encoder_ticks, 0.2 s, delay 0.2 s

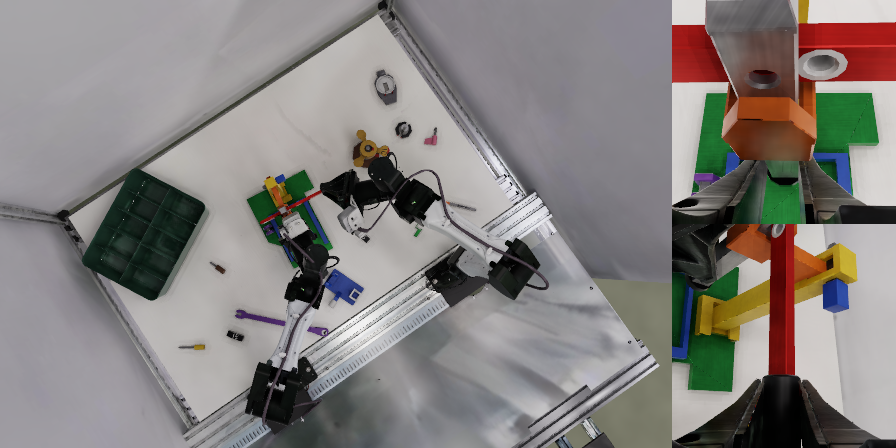R joints 18 80 58 -6 -42 -67, 362 -94 237, 42 84 -35, 72 -7 69, 20. L joints -50 99 54 22 -41 -16, 371 18 153, 95 -12 -28, -12 -99 3, 16. Camera 205 -15 1425, 6 -4 -100, -56 -83 0
2252,2955,2703,1974,1566,1291,20,1474,3177,2662,2304,1580,1862,16

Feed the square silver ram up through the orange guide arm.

2263,2961,2723,1965,1568,1291,0,1474,3177,2662,2308,1577,1861,10
